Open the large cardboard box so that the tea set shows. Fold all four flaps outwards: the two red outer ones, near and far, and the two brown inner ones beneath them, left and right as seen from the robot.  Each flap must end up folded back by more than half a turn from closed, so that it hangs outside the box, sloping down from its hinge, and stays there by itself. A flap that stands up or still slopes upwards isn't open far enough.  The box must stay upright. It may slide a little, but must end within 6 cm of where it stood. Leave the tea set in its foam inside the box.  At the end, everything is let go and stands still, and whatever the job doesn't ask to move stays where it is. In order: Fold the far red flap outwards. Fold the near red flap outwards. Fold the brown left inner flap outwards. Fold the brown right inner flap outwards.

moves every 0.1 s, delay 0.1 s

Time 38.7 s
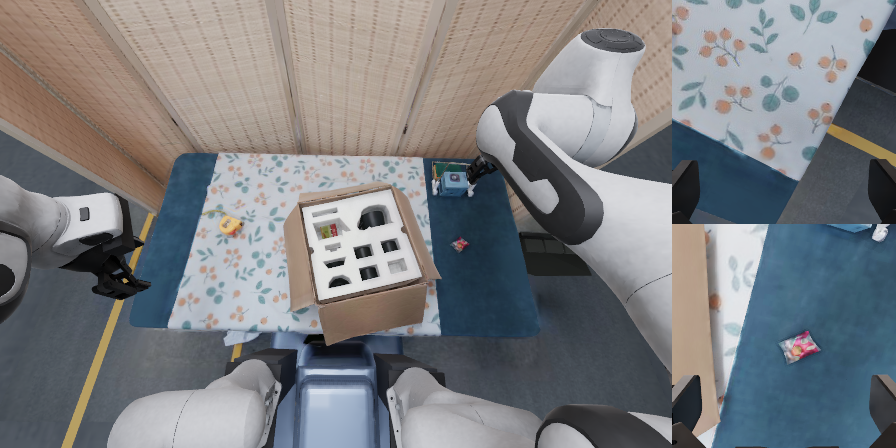C568 R595639333509600502597491522085e563560215 L402627274500600501542501409085e431573159

hold
hold
hold
hold
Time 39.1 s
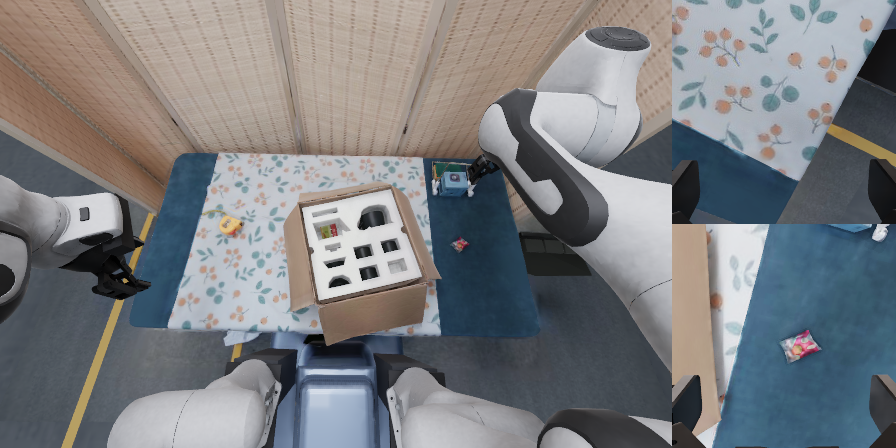C568 R595638333509600502597491522085e563560215 L402627274500600501542501409085e431573159

hold
hold
hold
hold
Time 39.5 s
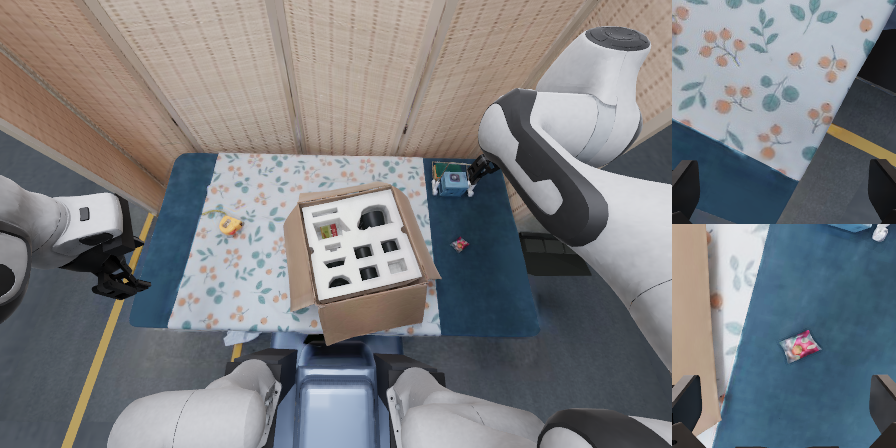C568 R595638333509600502597491522085e563560215 L402627274500600501542501409085e431573159

hold
hold
hold
hold
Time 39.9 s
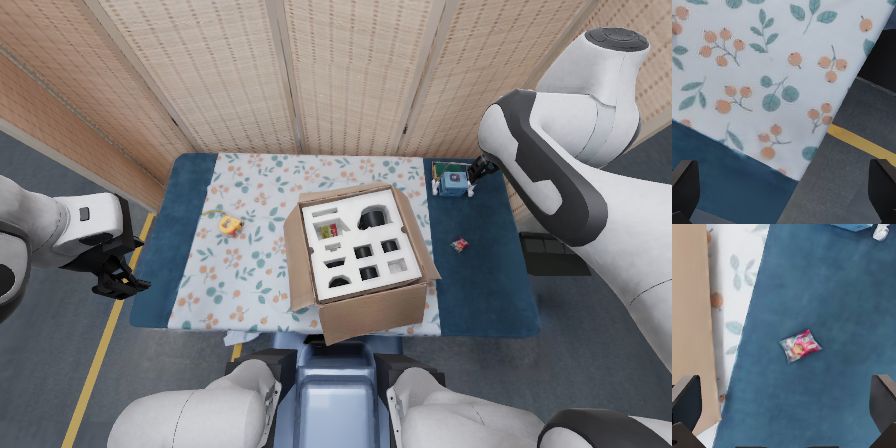C568 R595638333509600502597491522085e563560215 L402627274500600501542501409085e431573159

hold
hold
hold
hold
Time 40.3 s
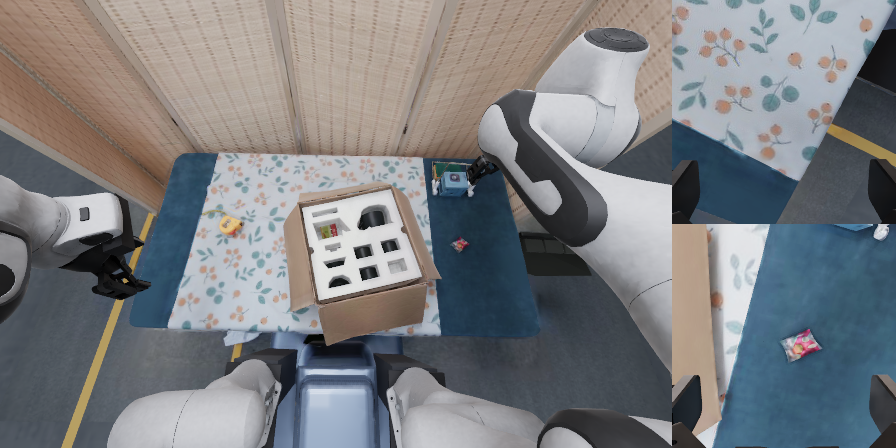C568 R595638333509600502597491522085e563560215 L402627274500600501542501409085e431573159

done
